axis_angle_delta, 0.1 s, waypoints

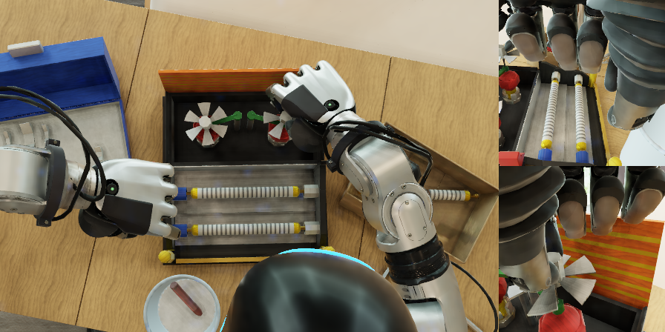R 337 -9 143, -8 22 -97, -81 -58 -7, 13, tips -9 -92 134, -11 -117 135, 0 -89 87, 13 -92 84, 29 -94 79. L 167 121 198, -26 -6 -97, 19 -98 1, 22, tips -7 86 142, -9 121 144, 3 86 87, 16 91 87, 32 92 84. Camera 149 27 879, 16 0 -99, 18 -98 3

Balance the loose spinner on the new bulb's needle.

right position: -0.1 -0.1 -1.1; rotation: 0.30 0.17 -0.94 0.6; gripper: 0.4; thumb: 0.0 0.1 0.0; index: 0.0 0.0 0.0; middle: 0.0 0.0 0.0
left position: -0.1 0.0 0.0; rotation: -0.02 0.20 0.98 0.5; gripper: 2.1; thumb: 0.0 0.0 0.0; index: 0.0 0.1 0.0
